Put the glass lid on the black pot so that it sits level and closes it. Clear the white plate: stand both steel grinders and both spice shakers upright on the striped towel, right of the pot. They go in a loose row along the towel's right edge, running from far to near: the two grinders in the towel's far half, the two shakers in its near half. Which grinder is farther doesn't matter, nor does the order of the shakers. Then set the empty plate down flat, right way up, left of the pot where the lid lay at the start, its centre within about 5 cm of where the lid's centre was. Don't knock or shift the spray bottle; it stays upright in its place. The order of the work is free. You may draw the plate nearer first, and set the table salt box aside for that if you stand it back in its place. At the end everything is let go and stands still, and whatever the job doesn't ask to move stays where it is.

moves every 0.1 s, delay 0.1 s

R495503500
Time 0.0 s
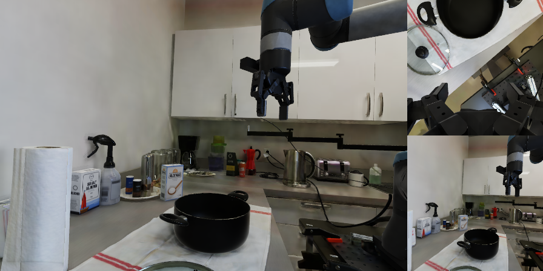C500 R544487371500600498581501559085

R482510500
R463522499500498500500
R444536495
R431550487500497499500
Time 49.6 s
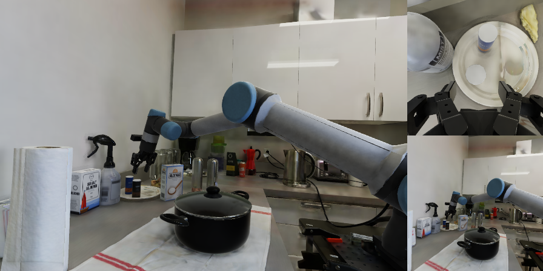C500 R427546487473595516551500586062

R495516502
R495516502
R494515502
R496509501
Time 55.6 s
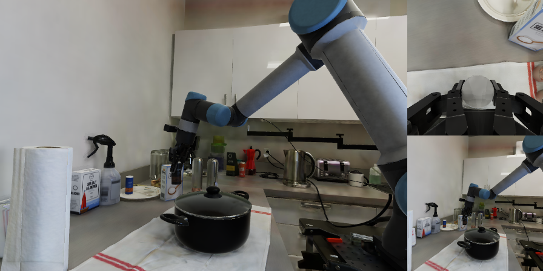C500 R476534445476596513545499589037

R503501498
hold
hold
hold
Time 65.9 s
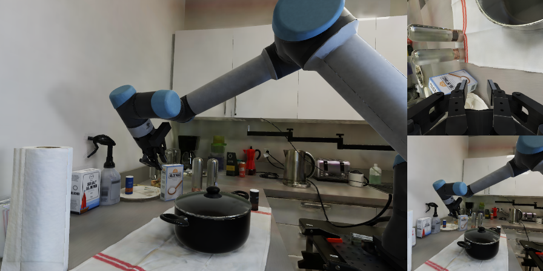C500 R460529436527574561470567432030

R426555555502484501500
R429562556503483500500
R438564554504484499500
R450563549504485499500
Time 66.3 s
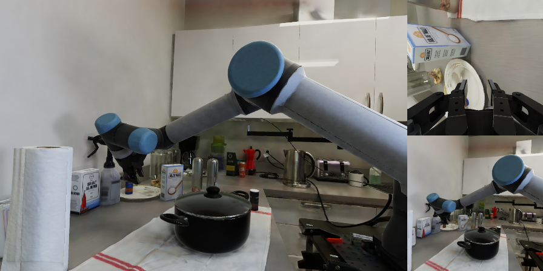C500 R434549454513573567484569429030

R463556541504487498500
R476545531504490499500
R487529520503494499500
R496513510502497500500
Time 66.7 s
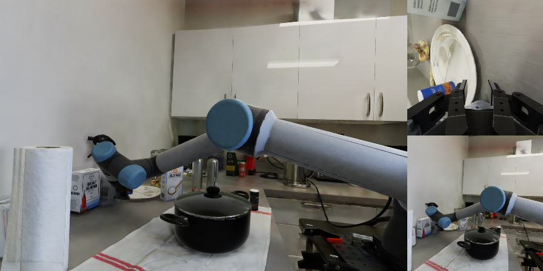C500 R421568467504569572496572431030

R500503505
R501500502
R501499502
R501499502
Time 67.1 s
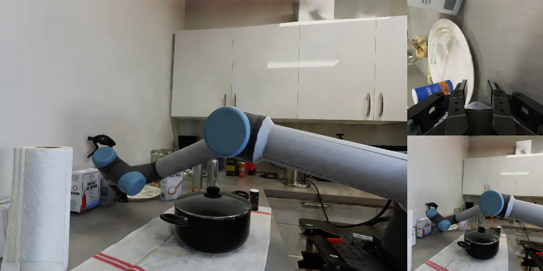C500 R420570469502568573498573432030

R501499502
hold
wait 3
R501502505
R501504511
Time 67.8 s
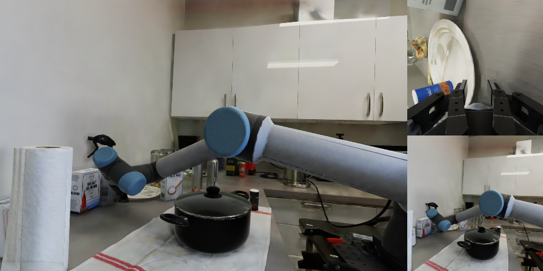C500 R420570469502568573497573432030

R502507515
R501507511
R501506510
R500504510
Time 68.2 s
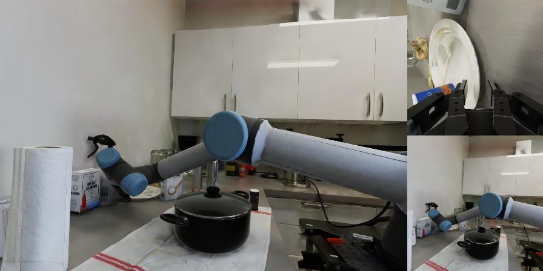C500 R421571474502568573497573432030

R501504513
R501505513
R501505513
R500505513
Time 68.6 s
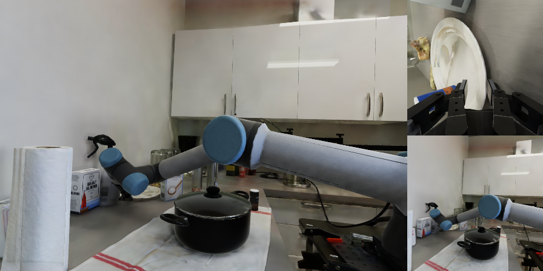C500 R421571478502568574497574432030

R500505508
R500506504
R501506501
R501507501
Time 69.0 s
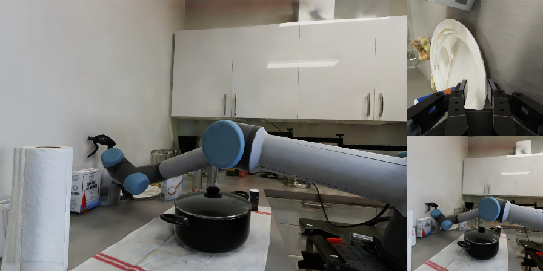C500 R421571481502568574497574432030

R500506500
R500505499
R500504499499500500470
R500504499499500499470
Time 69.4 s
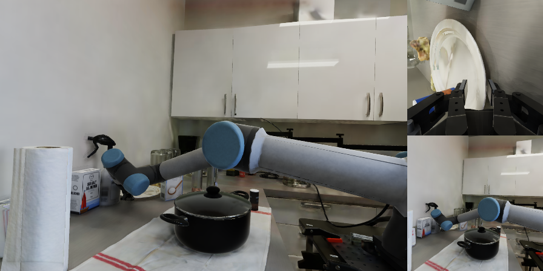C500 R421572482502568573497573432029

R500503500499500500472
R500501500500500500487
R500502499500500500490
R499499500500500500490
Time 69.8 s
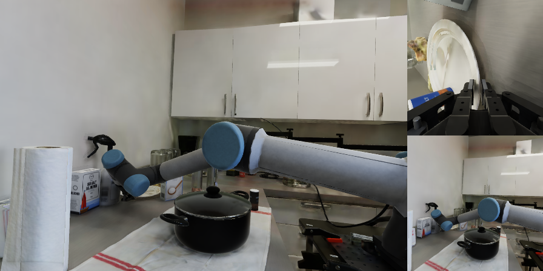C500 R421573482503568573497573432010

R499500499500500500490
hold
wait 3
R504500497500497500490
R508498495500494500490
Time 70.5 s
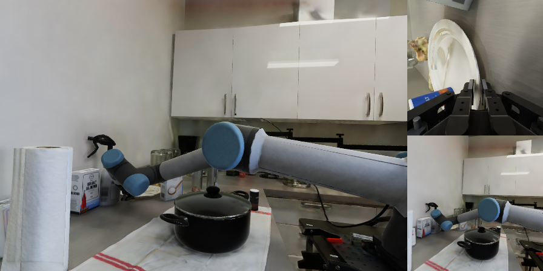C500 R421573481502568573497573432010

R510497496500491500490
R510496499500491500490
R510496502500491500490
R511495502500491500490
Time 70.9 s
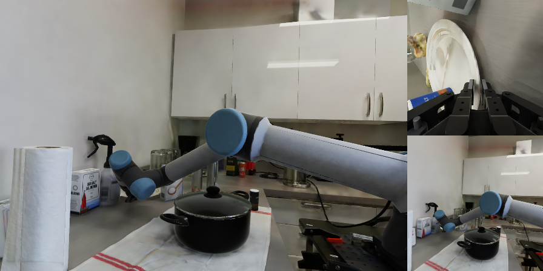C500 R425574480495568573505573432010

R510495503500491500490
R510495503500491500490
R510495503500492501490
R511495503500492501490
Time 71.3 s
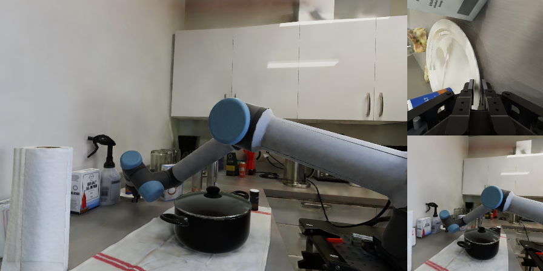C500 R428574480487568572513573433010

R507495503500495501490
R503495503
R500495503500500500520
R500496502500500500520
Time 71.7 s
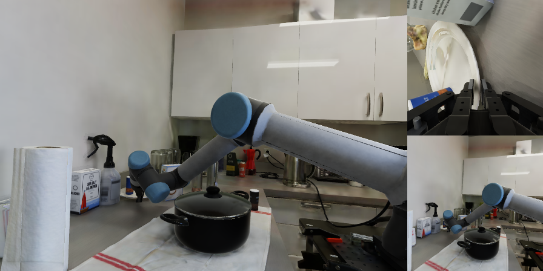C500 R431573480483569571516573433010

R500496502500500500520
R500496502501500500509
R500497501
R500498501
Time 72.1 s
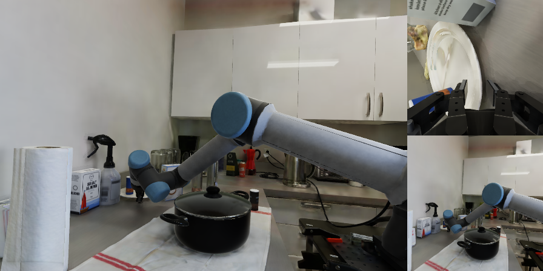C500 R431573480483568571516573434030

hold
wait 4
R501498494
R503497489
R504497485
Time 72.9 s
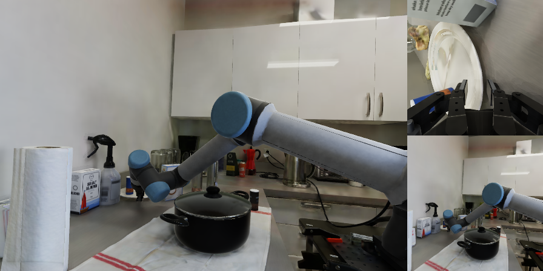C500 R431572480483568571516573434030

R503498486
R502498489
R501493492500500500532
R501488493500500500532
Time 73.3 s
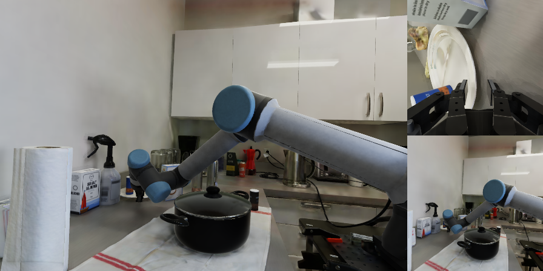C500 R432571476483568571516573434031

R501485493500500500530
R502485493499500500518
R501485493499500500507
R501485492
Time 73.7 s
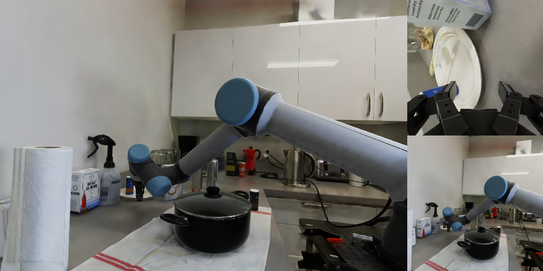C500 R432566474483568571516573434062

R501489493
R501494495
R500499497
R500501498
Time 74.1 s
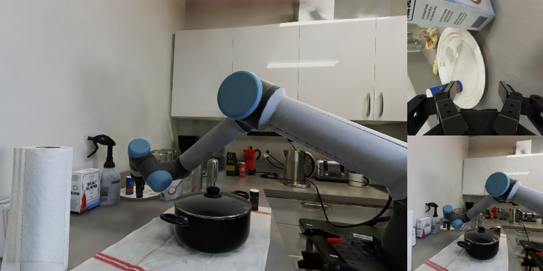C500 R433562473483568571516573433062

R500501498
R500501498
R500501498
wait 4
R500497500500500500468
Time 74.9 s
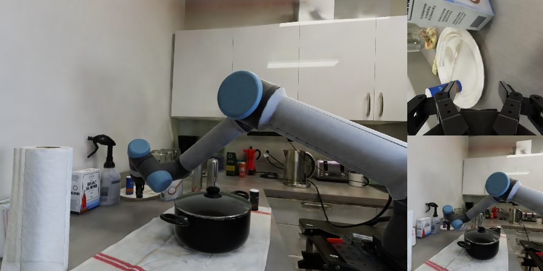C500 R433562472483569571516573433062

R500495500500500500468
R500495500500500500470
R500498500500500500485
hold
